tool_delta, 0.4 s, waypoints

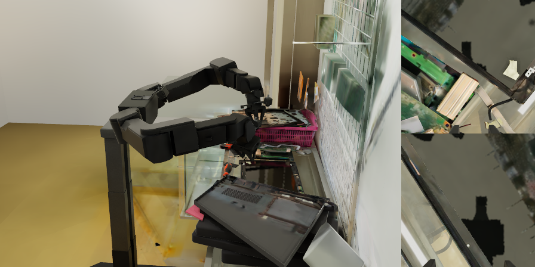R 172 635 1494, 23 90 37, 78 6 -62, 38. L 238 597 1748, 16 94 -29, -84 -1 -54, 16. Base. Camera 759, 0 34 94, 100 0 0

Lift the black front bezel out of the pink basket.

R506473486506503486509 L460505478497501508509 B500500499
